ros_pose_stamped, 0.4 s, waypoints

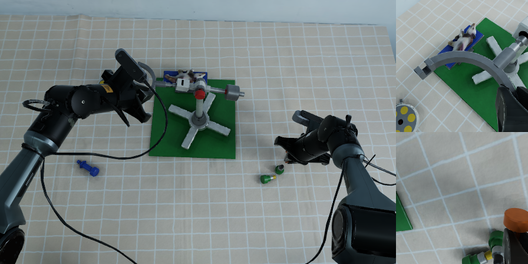R 345 -288 44, 7 22 -97, -28 -93 -23, 3. L 428 83 227, 50 -47 -73, -73 -68 -6, 10. Camera 32 -47 927, 40 1 -92, 3 -100 0
right_pose: {position: {x: 0.3453, y: -0.2882, z: 0.0440}, orientation: {x: -0.983, y: 0.143, z: -0.018, w: 0.115}}
right_gripper: {position: 0.0032}
left_pose: {position: {x: 0.4282, y: 0.0825, z: 0.2267}, orientation: {x: 0.847, y: -0.384, z: 0.347, w: 0.120}}
left_gripper: {position: 0.0101}

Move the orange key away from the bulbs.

right_pose: {position: {x: 0.3458, y: -0.2879, z: 0.0443}, orientation: {x: -0.983, y: 0.143, z: -0.015, w: 0.112}}
right_gripper: {position: 0.0000}
left_pose: {position: {x: 0.4328, y: 0.0906, z: 0.2330}, orientation: {x: 0.846, y: -0.382, z: 0.352, w: 0.117}}
left_gripper: {position: 0.0000}
